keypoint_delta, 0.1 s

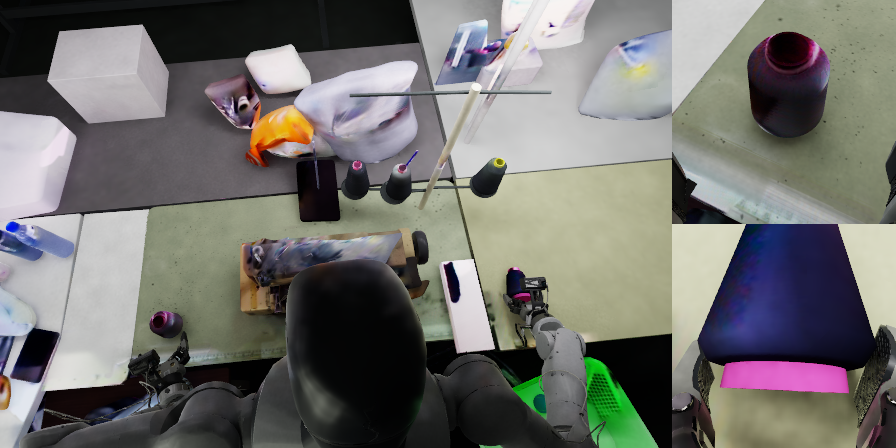R 580 1260 270, -3 70 71, 100 0 5, 91. L -514 1156 110, -48 31 82, 86 -3 51, 116. Camera 1277, -1 92 38, 100 1 0

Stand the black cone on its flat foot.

R499499501483500498516501500 L500500500504500502496500498
